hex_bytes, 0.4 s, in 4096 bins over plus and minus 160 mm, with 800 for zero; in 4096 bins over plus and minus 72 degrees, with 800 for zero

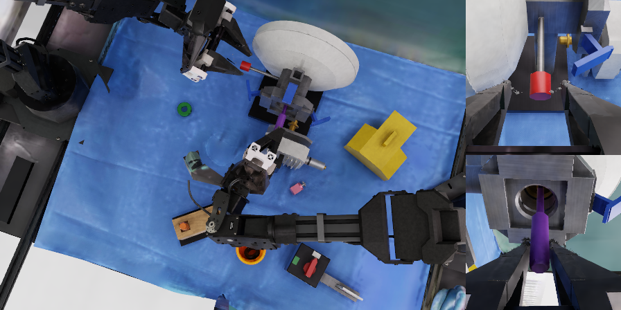R 85 743 193, 50 8 86, 3 -100 8, 13. L 20 746 338, 80 50 -32, -37 1 -93, 38. Camera 911, 0 98 20, 100 0 0

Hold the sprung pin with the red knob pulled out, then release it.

80880E858800800800FFF80280181880080080074E
